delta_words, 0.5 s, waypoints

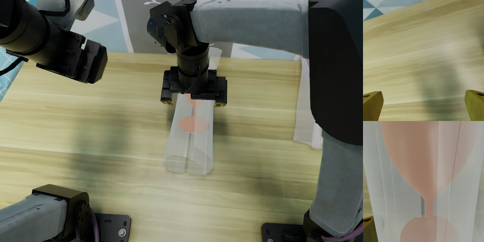R 15 474 366, 4 99 11, 99 -3 -10, 86. L -200 298 329, -6 83 56, 94 24 -25, 78. Camera 551, -3 83 55, 100 3 0

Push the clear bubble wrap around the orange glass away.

R left 46 down 6 away 31 tipaway 1 ccw 10 tipleft 1 close 4 L right 32 down 36 near 32 tipaway 7 cw 6 tipleft 13 close 13
